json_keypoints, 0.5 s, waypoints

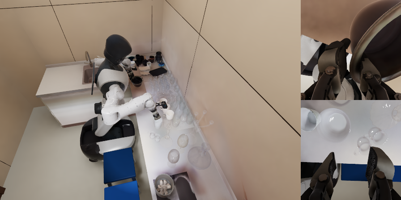R 331 -405 243, 33 -1 -94, 7 -100 4, 47. L 206 368 70, 24 -27 -93, 64 -68 36, 7. Camera 95 -1186 1348, 15 66 -74, 98 -22 0
{"right": {"points": [291.3, -403.4, 356.5, 328.5, -371.6, 241.9, 332.9, -438.3, 244.4]}, "left": {"points": [178.0, 400.0, 182.4, 215.1, 358.4, 75.2, 197.8, 376.9, 65.5]}}

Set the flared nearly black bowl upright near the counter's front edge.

{"right": {"points": [206.9, -557.1, 334.3, 271.0, -559.9, 228.5, 247.6, -615.1, 232.9]}, "left": {"points": [242.2, 263.4, 184.3, 251.0, 211.0, 76.3, 247.7, 229.3, 69.0]}}
